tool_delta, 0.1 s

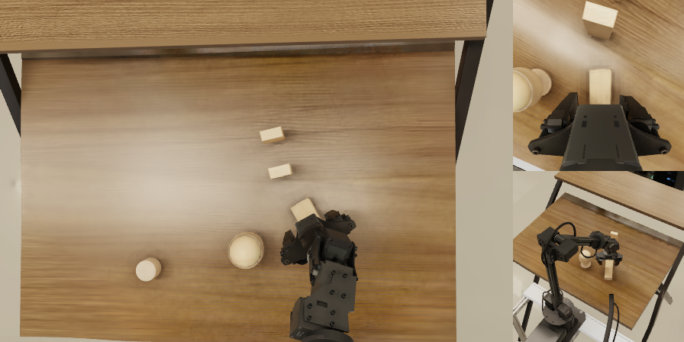R 12 738 -70, -12 97 22, 87 0 49, 48. Camera 786, -8 100 1, 100 8 0

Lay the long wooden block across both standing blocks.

R496502505500499501501
